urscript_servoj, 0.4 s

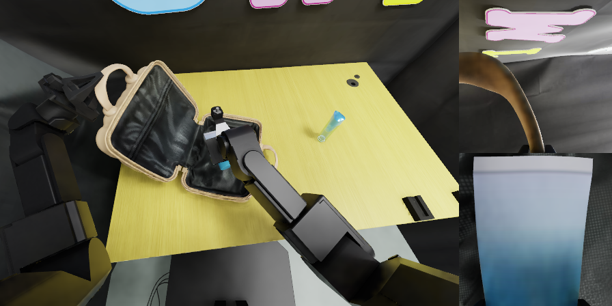R joints -15 -1 43 -95 -10 -22 80, 498 45 123, 37 26 -89, 40 -91 -10, 42. L joints 13 -17 26 88 113 10 -71, 573 314 320, 64 -72 26, -20 16 97, 7. Torso joints 39. Base. Camera 218 26 610, 49 -2 -87, 0 -100 2
servoj([-0.2672, -0.0126, 0.7435, -1.6654, -0.1723, -0.3807, 1.3921]) # right
rq_move(147) # right
servoj([0.2220, -0.2895, 0.4517, 1.5419, 1.9750, 0.1829, -1.2408]) # left
rq_move(236) # left
set_torso([0.039])
set_base([0.000, 0.000, 0.0000])

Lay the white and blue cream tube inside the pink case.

servoj([-0.3177, -0.0280, 0.7871, -1.4558, -0.2783, -0.3801, 1.3614]) # right
rq_move(161) # right
rq_move(245) # left
set_base([0.000, 0.000, -0.0001])
